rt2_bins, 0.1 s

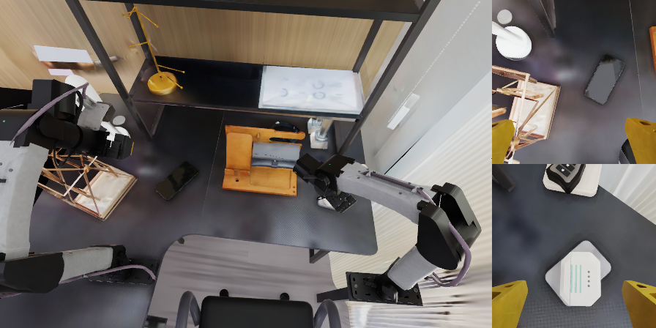R 275 -263 95, 33 -45 -83, -81 -58 0, 81. L 276 404 296, 47 -4 -88, -13 -99 -2, 94. Camera -87 14 842, 51 3 -86, 6 -100 0

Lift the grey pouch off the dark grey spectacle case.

0 125 125 129 128 132 153 32 131 105 122 136 123 110 0
